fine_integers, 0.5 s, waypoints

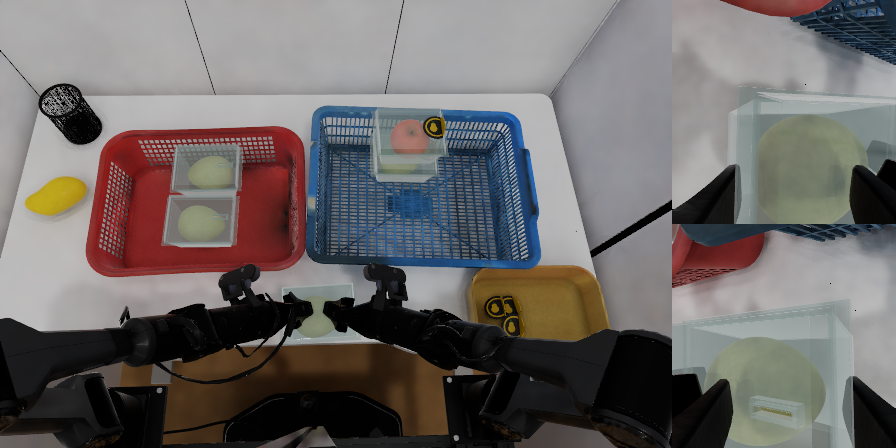R 156 -66 90, 37 57 -73, 2 -79 -61, 58. L 154 22 91, 28 -57 -77, 8 -79 61, 55. Camera -21 -21 902, 39 -4 -92, -3 -100 3
15625,-6608,8998,-24454,1344,-4769,5786,15383,2237,9094,24672,2169,3233,5523

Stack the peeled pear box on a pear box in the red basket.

18668,-1762,18841,-24231,1346,-4988,5474,18306,6408,18739,24570,1702,3250,5080
